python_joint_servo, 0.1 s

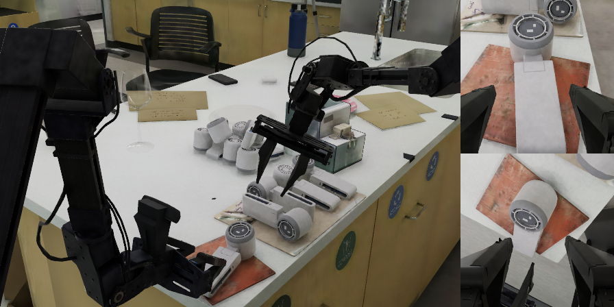R joints 16 43 -30 23 74 32, 501 -60 142, -6 38 -92, -39 -86 -33, 45. L joints -17 40 43 29 -69 -3, 403 71 64, 68 -68 -28, -71 -71 1, 63. Camera -285 107 577, 90 -10 -42, -11 -99 0
right.servo_j([0.280, 0.748, -0.520, 0.398, 1.288, 0.563])
right.gripper.move(0.045)
left.servo_j([-0.289, 0.697, 0.755, 0.506, -1.200, -0.047])
left.gripper.move(0.063)

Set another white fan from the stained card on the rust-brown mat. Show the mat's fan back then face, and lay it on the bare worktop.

right.servo_j([0.293, 0.752, -0.594, 0.268, 1.289, 0.222])
right.gripper.move(0.046)
left.servo_j([-0.290, 0.679, 0.760, 0.500, -1.205, -0.044])
